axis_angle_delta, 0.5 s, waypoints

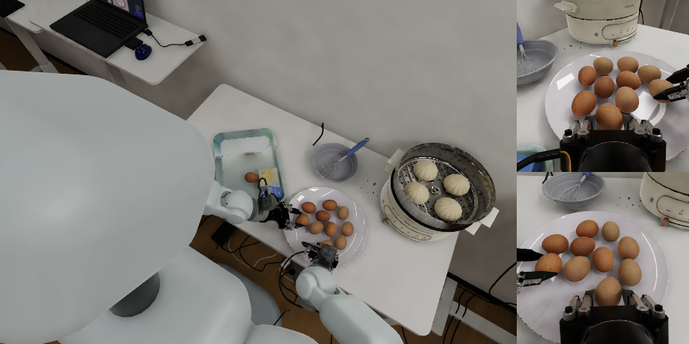R 408 -228 33, 64 5 -77, 8 -100 1, 44. L 453 -111 31, 48 -60 -64, -78 -62 0, 45. Camera 31 -186 1071, 42 26 -87, 53 -85 0

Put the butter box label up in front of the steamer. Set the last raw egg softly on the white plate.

right position: -0.6 0.1 1.2; rotation: 0.16 -0.34 -0.93 0.2; gripper: 6.1
left position: -0.5 0.6 1.1; rotation: -0.42 -0.90 0.11 0.1; gripper: 5.7
